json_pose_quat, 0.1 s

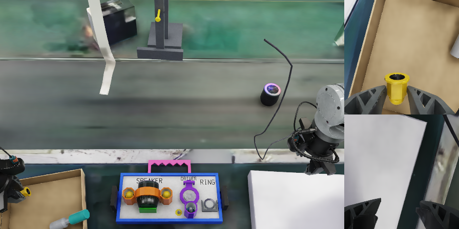R 362 -342 144, 0 0 -100, 98 18 0, 45. L 299 394 79, 8 -18 -98, -91 -41 0, 21. Camera 0 11 855, 58 -1 -81, 0 -100 1
{"right": {"position": [0.362, -0.342, 0.144], "rotation": [0.000, -0.641, -0.768, 0.000], "gripper": 0.045}, "left": {"position": [0.299, 0.394, 0.079], "rotation": [0.056, 0.836, -0.539, 0.082], "gripper": 0.021}}

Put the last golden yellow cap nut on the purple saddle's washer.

{"left": {"position": [0.292, 0.344, 0.100], "rotation": [0.071, 0.754, -0.643, 0.113], "gripper": 0.000}}
